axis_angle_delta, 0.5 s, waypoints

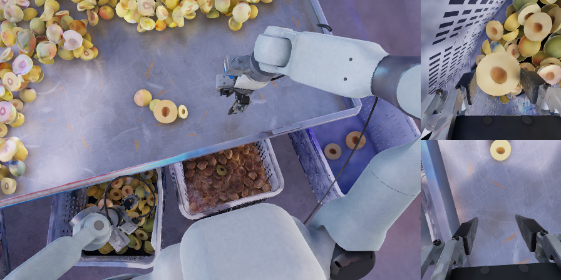R 435 -122 495, 3 30 -95, 98 -19 -3, 56. L 273 267 233, 32 -21 -92, -36 87 -33, 54. Camera 84 31 1438, 26 -7 -96, -26 -96 0

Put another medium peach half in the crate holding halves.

right position: 2.7 8.0 -1.0; rotation: 0.53 -0.74 -0.42 2.1; gripper: 5.5
left position: 1.3 0.7 -7.1; rotation: 0.91 0.09 -0.40 1.3; gripper: 5.1
